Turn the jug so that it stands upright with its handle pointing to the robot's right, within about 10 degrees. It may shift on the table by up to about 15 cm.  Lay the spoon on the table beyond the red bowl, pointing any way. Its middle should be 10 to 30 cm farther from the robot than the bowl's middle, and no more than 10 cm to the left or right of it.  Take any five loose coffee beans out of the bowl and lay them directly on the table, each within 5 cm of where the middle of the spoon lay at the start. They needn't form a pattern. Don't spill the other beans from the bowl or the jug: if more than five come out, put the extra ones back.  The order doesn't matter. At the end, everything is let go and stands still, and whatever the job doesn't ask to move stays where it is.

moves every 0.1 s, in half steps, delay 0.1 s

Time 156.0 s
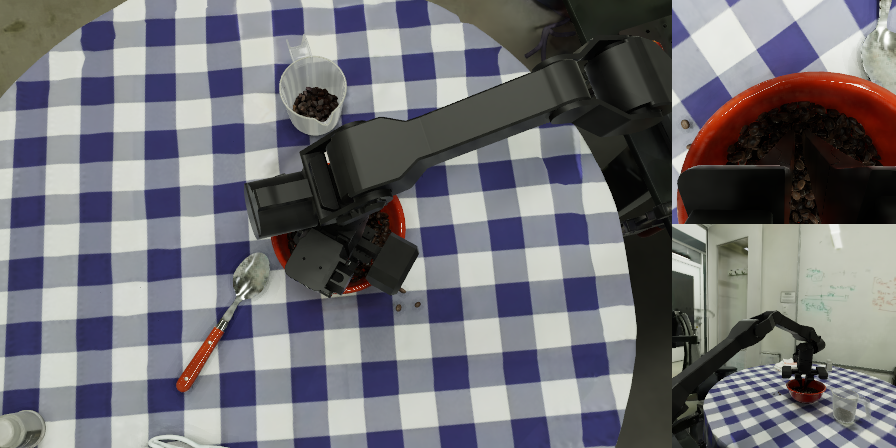C577 R497723288484596479414497551005

hold
hold
hold
R503478503
R505460504
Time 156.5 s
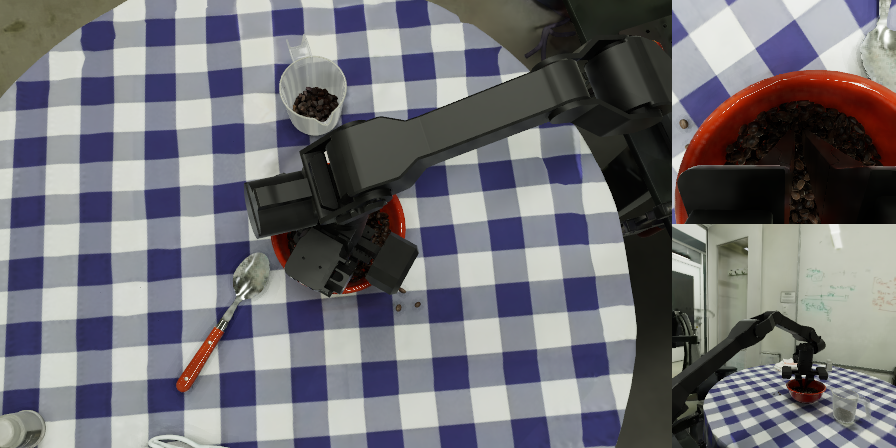C577 R497723288484596479414497551005

R525432498
R545416493
R579436480
R604464469
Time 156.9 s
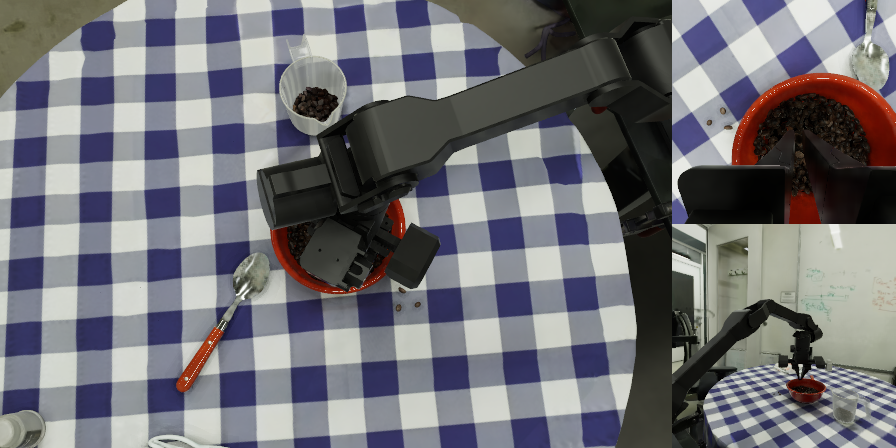C577 R504709287484596479414497551005

R612510468500500497500
R605534467
R567570478
R532596490
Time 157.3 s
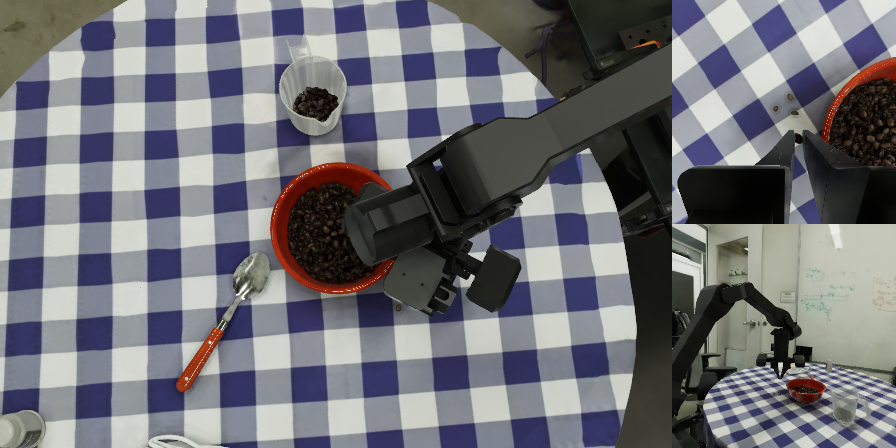C577 R524711281485596478414498551005

R507584498
R503562500
R497536497
R500526500
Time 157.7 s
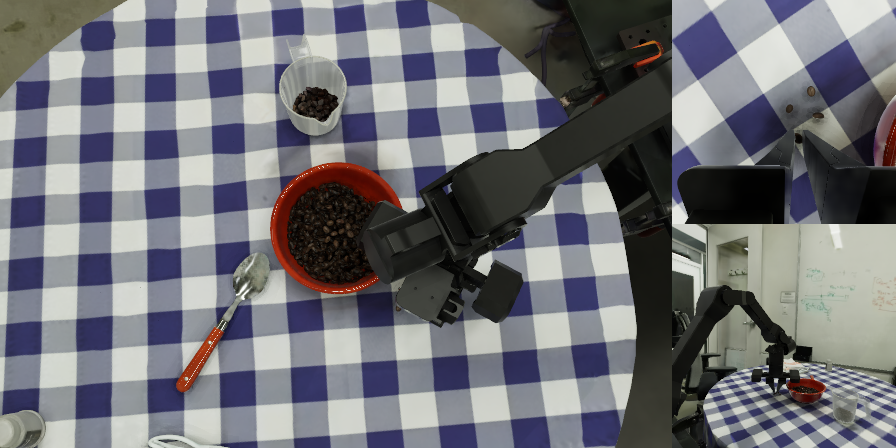C577 R527725280484596479414497551005

R502512501
R501504498
R500502500
hold
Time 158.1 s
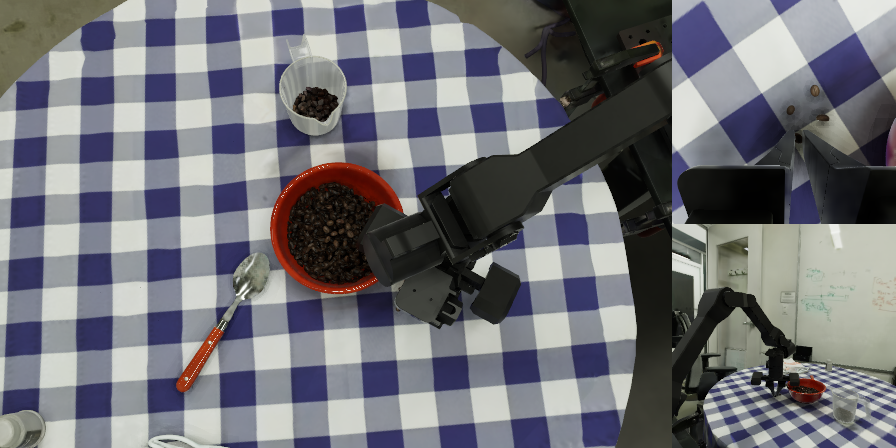C577 R527727280484596479414497551005

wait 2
R500500500500500500514
R500500500500500500511
R500478500500500500507
R502458501
R497420503503496500500
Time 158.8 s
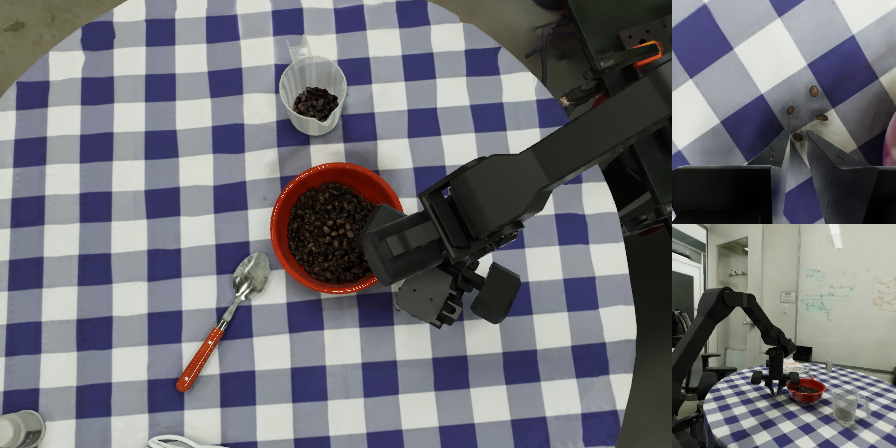C577 R527725280484597479414497551013

R496396507506492499500
R474398535508486499500
R454416563513484497500
R432454586511486499500
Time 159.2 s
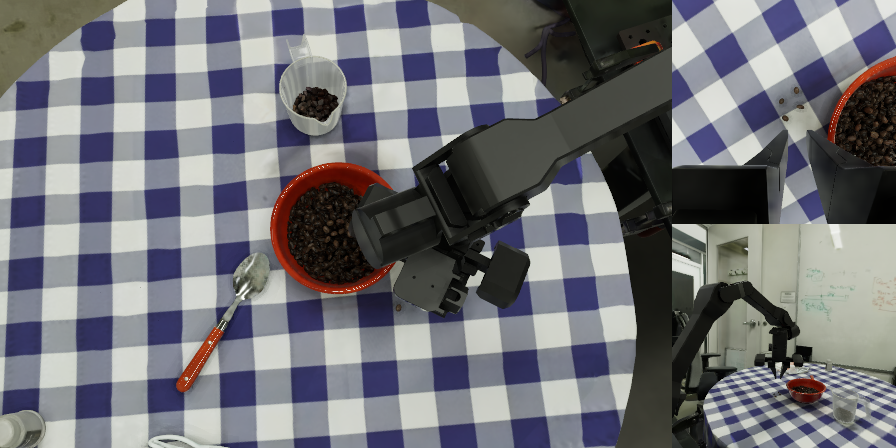C577 R523707284487597481411497545015

R424484595511488499500
R428514591511486499500
R434526583511486499500
R454528556508490499500
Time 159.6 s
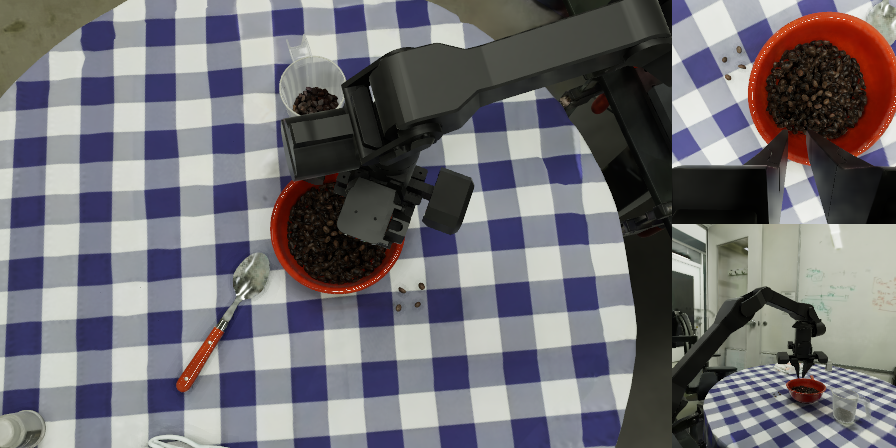C577 R509705302490599487407495536015

R471524536504494498500
R487512515
R496504505
hold
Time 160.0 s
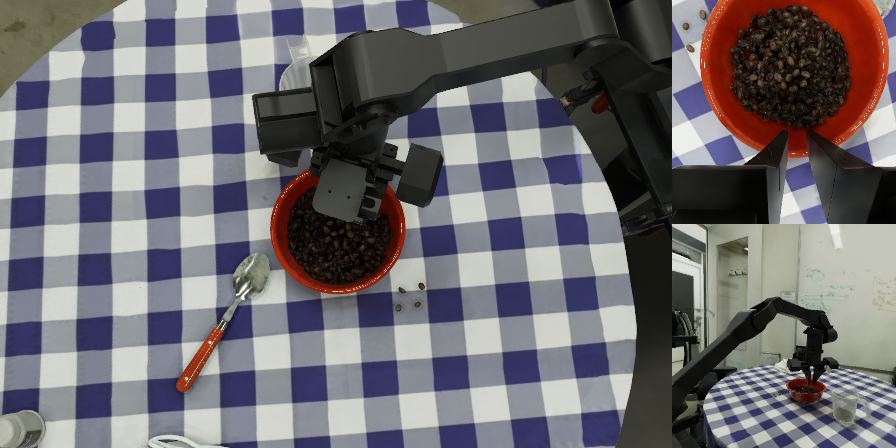C577 R504709309491599490405495531015

hold
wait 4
R496522489501500498500
R494548482
R492560481501500496500
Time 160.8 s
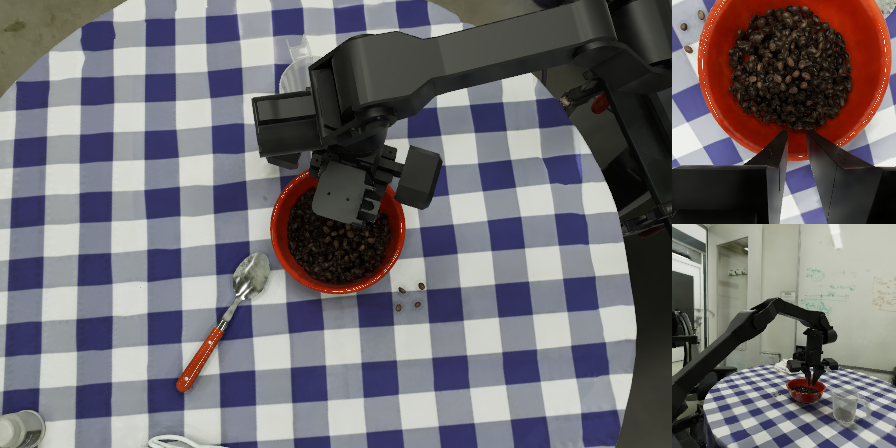C577 R504712308492599490405495531015

R496560486
R497544495
R498530499
R499514502500500500495
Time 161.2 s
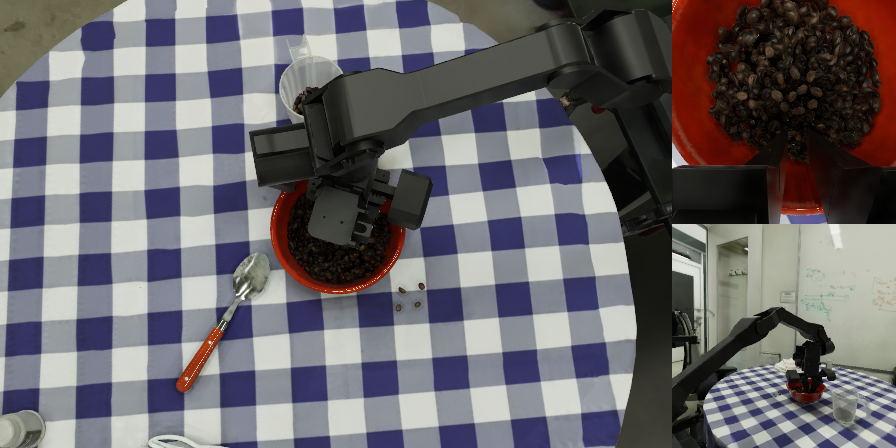C577 R503722305493599490405497531015

R498504499500500500495
R500500497500500500494
R500500500500500500495
R502502501501500498495
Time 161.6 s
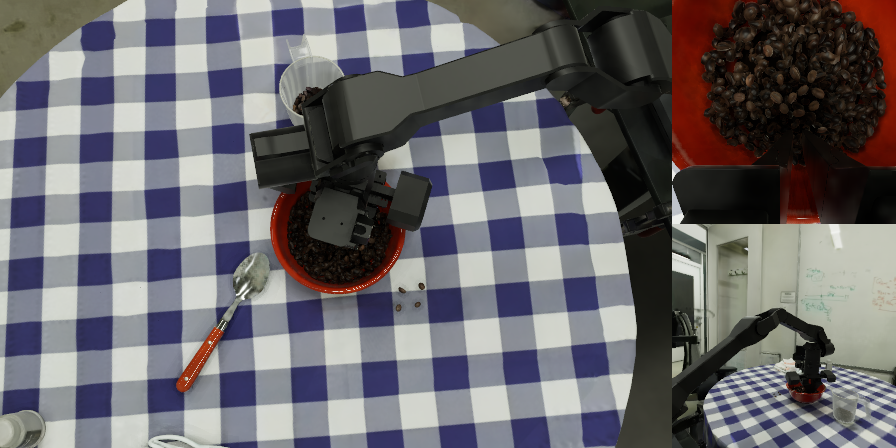C577 R503723305493599490405497532005

hold
hold
hold
R500500500500500500506
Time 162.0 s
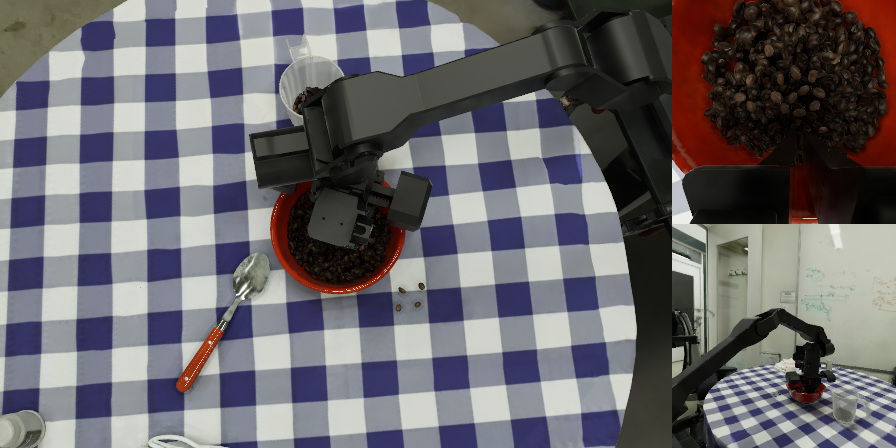C577 R503723305494599490405497532003

R502478501
R504454498
R519428471
R531414443
R545436408
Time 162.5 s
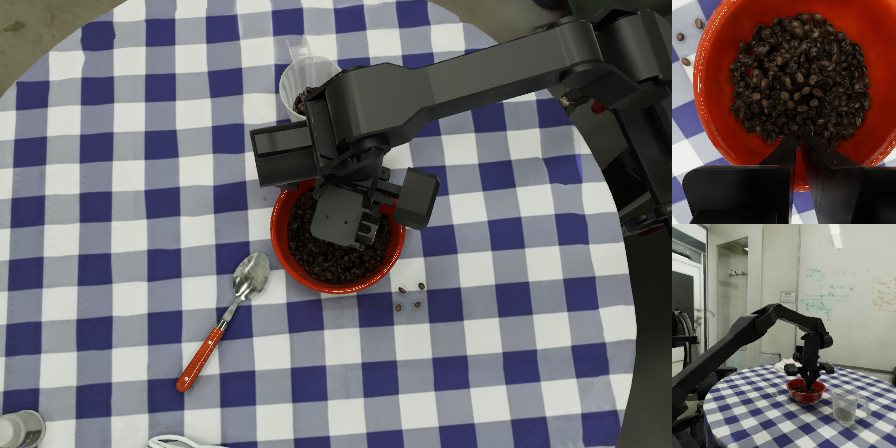C577 R505713302494599491405497532003

R555462390
R559498381498500499500
R558514379
R541558412
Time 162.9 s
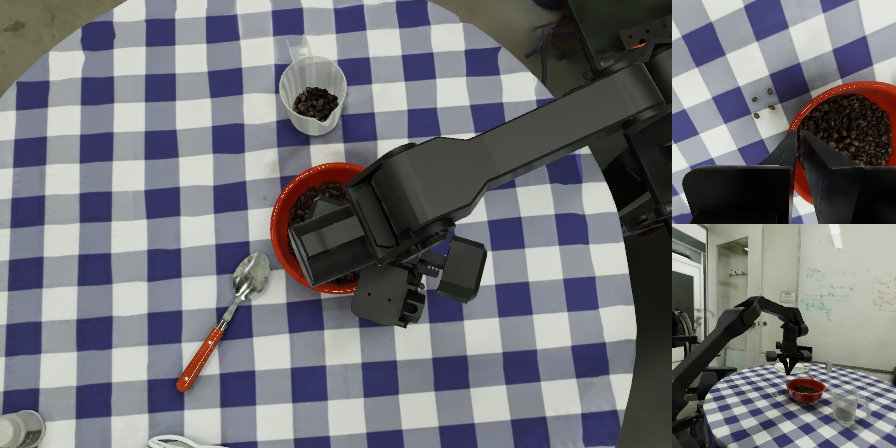C577 R515707280494599491405497531003

R525596445
R508594478
R500574490
R497542497
